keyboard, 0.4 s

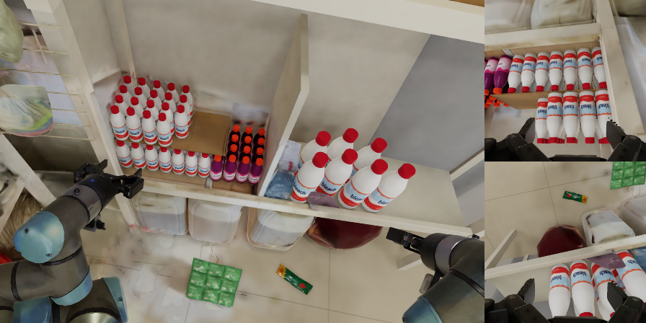R 482 669 230, 16 89 44, -93 -2 36, 88. L -209 740 421, 20 54 82, -97 0 24, 87. Camera 1469, 11 84 53, 99 -13 0

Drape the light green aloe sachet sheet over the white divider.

R> a67 f94 s3 k3 e13 j4
